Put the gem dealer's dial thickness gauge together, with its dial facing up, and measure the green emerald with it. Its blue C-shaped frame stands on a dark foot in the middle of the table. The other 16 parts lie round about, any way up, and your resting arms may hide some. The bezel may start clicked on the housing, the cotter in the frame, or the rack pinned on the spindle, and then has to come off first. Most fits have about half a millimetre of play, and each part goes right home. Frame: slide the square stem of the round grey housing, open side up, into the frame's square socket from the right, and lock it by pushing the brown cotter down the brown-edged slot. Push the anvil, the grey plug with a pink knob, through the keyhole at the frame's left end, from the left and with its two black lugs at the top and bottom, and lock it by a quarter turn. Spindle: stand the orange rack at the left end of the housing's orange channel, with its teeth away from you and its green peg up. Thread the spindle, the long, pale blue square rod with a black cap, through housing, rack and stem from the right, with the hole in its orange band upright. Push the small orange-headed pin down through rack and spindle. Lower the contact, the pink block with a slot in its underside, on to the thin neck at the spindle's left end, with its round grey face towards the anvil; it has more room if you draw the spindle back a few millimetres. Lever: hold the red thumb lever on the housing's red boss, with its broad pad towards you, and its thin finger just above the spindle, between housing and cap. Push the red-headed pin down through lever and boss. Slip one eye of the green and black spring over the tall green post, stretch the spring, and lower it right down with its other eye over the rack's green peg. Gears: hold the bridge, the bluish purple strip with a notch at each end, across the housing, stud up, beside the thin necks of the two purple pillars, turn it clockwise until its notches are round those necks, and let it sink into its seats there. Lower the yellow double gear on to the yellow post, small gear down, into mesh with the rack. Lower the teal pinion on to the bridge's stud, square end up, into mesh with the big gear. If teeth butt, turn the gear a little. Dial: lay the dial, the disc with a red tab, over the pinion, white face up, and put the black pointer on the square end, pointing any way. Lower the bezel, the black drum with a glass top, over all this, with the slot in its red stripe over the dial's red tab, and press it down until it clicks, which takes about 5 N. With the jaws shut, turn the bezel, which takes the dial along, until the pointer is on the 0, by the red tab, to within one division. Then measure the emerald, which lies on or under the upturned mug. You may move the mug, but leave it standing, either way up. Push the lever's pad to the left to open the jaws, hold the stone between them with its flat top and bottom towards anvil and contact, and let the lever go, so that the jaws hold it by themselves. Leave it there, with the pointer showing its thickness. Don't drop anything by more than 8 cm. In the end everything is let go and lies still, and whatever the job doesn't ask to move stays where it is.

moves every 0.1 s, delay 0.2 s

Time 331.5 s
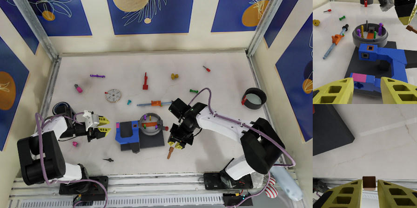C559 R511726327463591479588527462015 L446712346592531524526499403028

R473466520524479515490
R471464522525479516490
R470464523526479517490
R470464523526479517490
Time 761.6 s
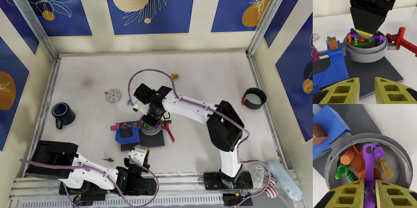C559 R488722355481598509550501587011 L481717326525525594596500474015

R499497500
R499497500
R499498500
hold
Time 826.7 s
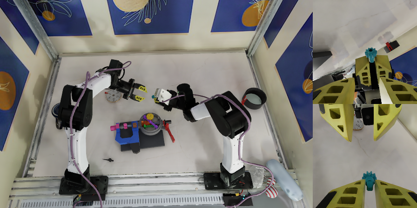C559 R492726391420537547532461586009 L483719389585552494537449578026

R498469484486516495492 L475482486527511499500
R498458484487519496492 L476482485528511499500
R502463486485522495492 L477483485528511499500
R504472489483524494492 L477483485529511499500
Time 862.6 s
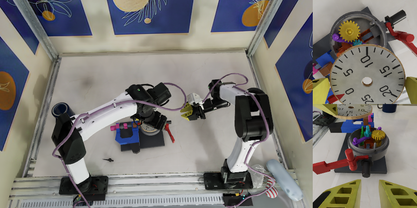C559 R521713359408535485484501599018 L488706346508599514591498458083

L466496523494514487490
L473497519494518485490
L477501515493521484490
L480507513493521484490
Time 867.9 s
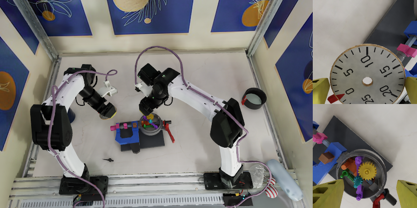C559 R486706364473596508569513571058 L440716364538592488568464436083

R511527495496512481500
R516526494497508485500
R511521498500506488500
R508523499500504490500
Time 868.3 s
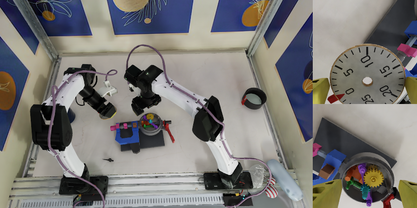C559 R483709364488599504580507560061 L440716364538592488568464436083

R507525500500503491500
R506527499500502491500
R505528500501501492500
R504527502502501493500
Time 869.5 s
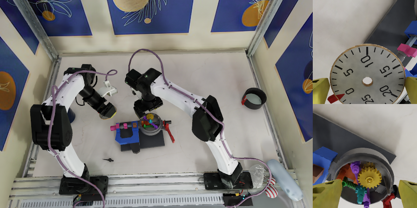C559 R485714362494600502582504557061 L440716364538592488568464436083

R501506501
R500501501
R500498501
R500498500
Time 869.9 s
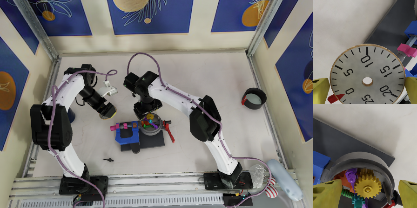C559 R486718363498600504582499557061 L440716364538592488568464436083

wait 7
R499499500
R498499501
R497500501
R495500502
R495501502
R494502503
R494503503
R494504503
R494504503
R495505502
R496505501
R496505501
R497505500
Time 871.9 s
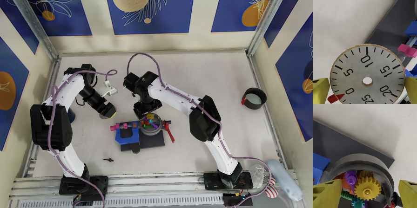C559 R486719363498600505583499556061 L440716364538592489568464436083

R497505500
R498505500
R498505500
R498503500
hold
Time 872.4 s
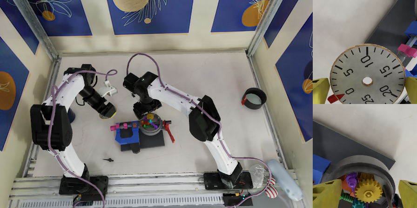C559 R485719364498600505582499557061 L440716364538592489568464436083

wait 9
R499499501
R499500501
R499501501
R500502501
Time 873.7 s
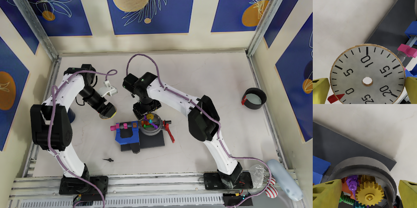C559 R485720364499600505582499557061 L440716364538592489568464436083

R500503500
R501503500
R501503500
R502503499
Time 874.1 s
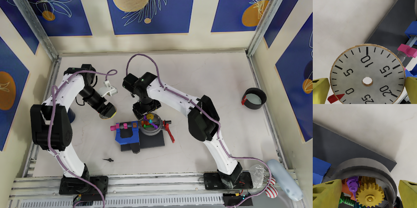C559 R484720364498600505582499557061 L440716364538592489568464436083

R502503499
R503503498
R503503498
R503503498
R503503498
R503503498
R502502499
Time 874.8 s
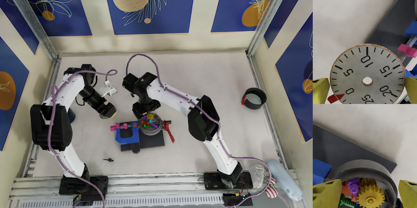C559 R484720364498600505583499557061 L440716364538592489568464436083

hold
hold
hold
hold
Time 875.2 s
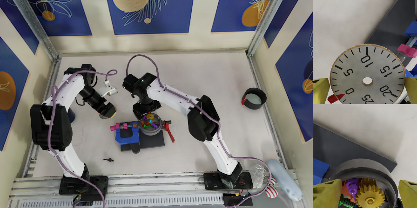C559 R484721364498600505582499557061 L440716364538592489568464436083

hold
R501501500
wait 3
R501501500500500500495
R501501500500500500495
hold
R502501501
R502501501
R502501501
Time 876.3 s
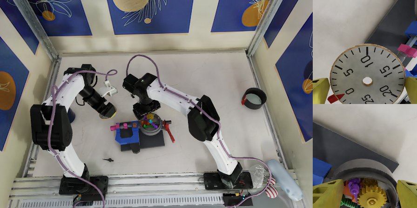C559 R484721364497600504582500557057 L440716364538592489568464436083

R502501501
R502501501
R502501501
R502501500
R502501501
R502501501
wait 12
R500500501500500499495
R500500501500500499495
hold
hold
hold
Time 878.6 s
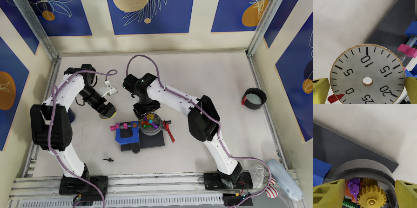C559 R484721364497600505582500557053 L440716364538592489568464436083

hold
hold
hold
hold
hold
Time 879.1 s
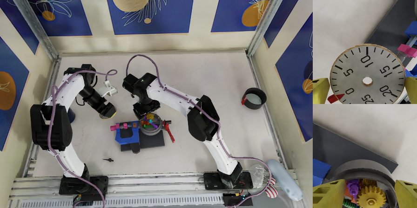C559 R484721364498600505582499557053 L440716364538592489568464436083

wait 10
R500500499500500500495
R500500500500500500495
hold
hold
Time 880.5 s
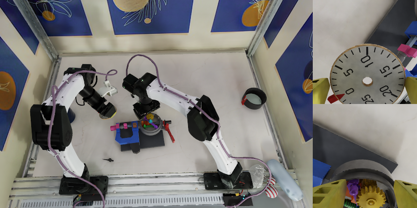C559 R484721364498600505582499557051 L440716364538592489568464436083

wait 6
R500500499500500500508
R500500499500500500508
R500500499499500501505
R498501498
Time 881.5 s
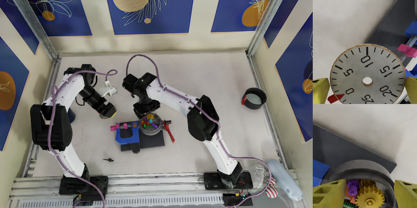C559 R484721364499600505583498556053 L440716364538592489568464436083

R498501498
R498501497
R498501497499500501507
R498501497499500501506
R499499496
R499498495
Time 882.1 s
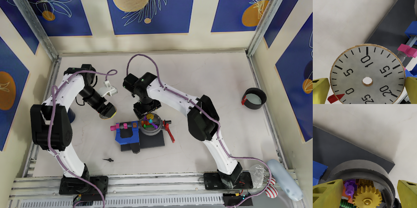C559 R485721365499600505583498556060 L440716364538592489568464436083

R500493494498499500500
R501489493497499499500
R501480492
R502471492
R499462495499499501500
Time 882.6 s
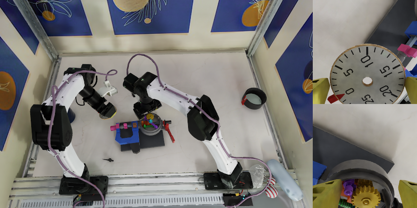C559 R485721365500600505583497556061 L440716364538592489568464436083

R497458497501499503500
R498469495
R503481491
R504490490497499499500
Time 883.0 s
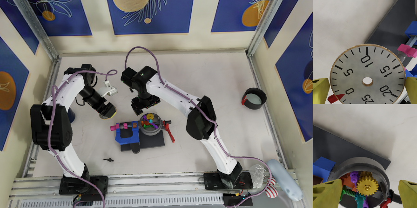C559 R483712366498600507583498556061 L440716364538592489568464436083

R502491491
R500491493
R499489494
R499489495
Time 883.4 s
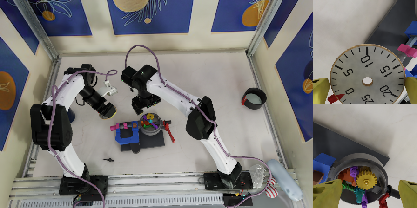C559 R484712366499600505583498556061 L440716364538592489568464436083

R499493496
R499495496
R499495498
R499496499
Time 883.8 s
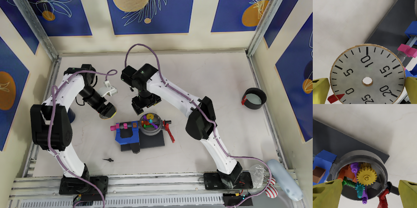C559 R485710365499600504583498556061 L440716364538592489568464436083

R499496500
R500497501
R500497501
R500497500
R500497501
R500497501
R500497501
R500497501
R500497501
R500497500
R506497500503496506500
R512496500505491512500
R516495501508487517493
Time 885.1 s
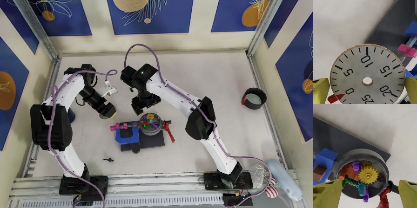C559 R485710364499600504582499557061 L440716364538592489568464436083

R510492509511486522493
R506495516512485524491
R503500516512484524495
R503503514511483523493 L503486499502498502490
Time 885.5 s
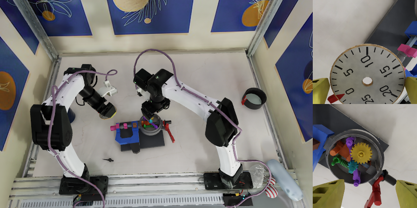C559 R493708359488599506575505566054 L440716364538592489568464436083

R503501513511483523495 L506472498503496503490
R503498512512482524495 L512459497505494505490
R503496511512482524500 L517448496508493507490
R498496510510486519500 L512458496507494506490
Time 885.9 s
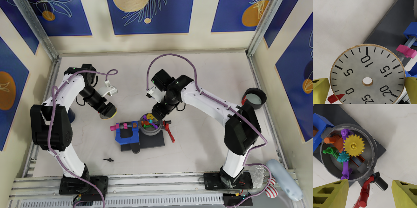C559 R499710359471595509564513575046 L440715364537592489569464437083

R497496510510486518500 L517468493505492507490
R499498509510486519500 L523478492504490509490
R501499506508488516500 L522482494504492508490
R504497507508488517494 L527480496507491507490
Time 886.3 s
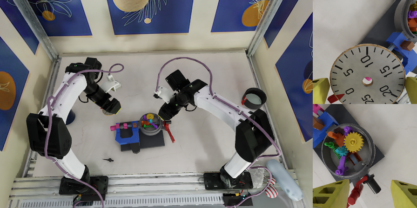C559 R503710360453588510550517585044 L448704363533594496574471439083

R502495507509486519494 L528480500509489507490
R503498505508487517500 L524482503510490507490
R505498504509487518495 L531483503511490506490
R505497502510485519495 L533484506512488506490
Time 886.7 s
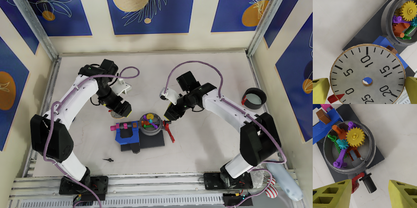C559 R506710360441580508539519590039 L458702358526596496578477442083

R504497502509487517500 L527484509512490504490
R506496503509486518495 L532487509513490504490
R507497501510485520495 L533493510512488505490
R505498500508487517500 L527495511511489505490
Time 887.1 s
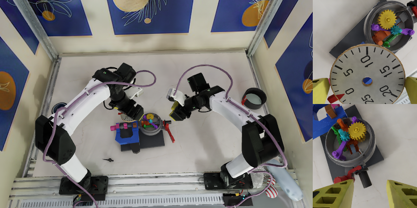C559 R510711360432573506528519594035 L468701354521598500581483443083

R507501499508486518495 L533498511511490505490
R507501498508485519495 L533500511511489505490
R506505497505487516500 L528498513511490504490
R509510496503487516495 L527502511511491503490
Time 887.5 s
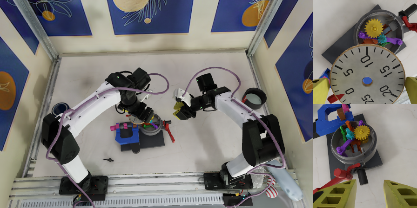C559 R514710361421561503513513598027 L477701352515599507585491448083

R509511493502486516495 L521504513510491502490
R509510492501487515500 L520505514510492502490
R510508493501488515495 L517507514509495501490
R508503494502489515495 L512506515509496499490
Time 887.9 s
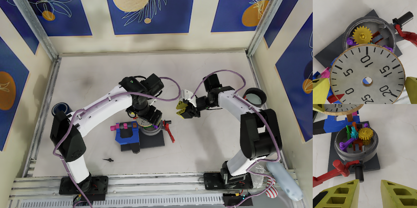C559 R517711361414551497501506600022 L484704351509599510588497453083

R508501496501490515500 L508505516509497499490
R507501495500492514500 L505508513507497500490
R505500495498494512500 L504506511507498500490
R502499495496496509500 L504506511506498500490
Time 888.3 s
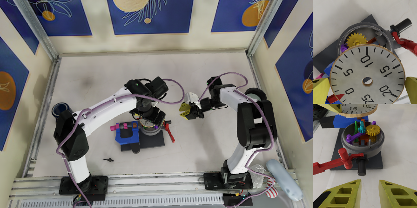C559 R520713361411544490489500599018 L487707352509599513589498455083

R501498497495499507500 L504507510506498500490
R501499498494500506500 L504507510506498500490
R501500498493501505500 L503507510506498500490
R501500499492502505500 L503503510506499500490
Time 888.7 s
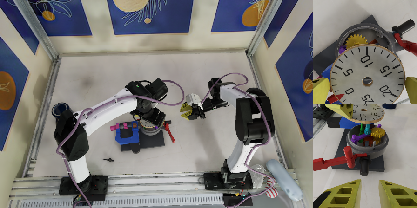C559 R521713360409540486483496598018 L487710352509599513589498455083

R501501500493502504500 L503500510506499500490
R500500500496502503500 L504498510506499500490
L503498510506499500490
L503499510506499501490
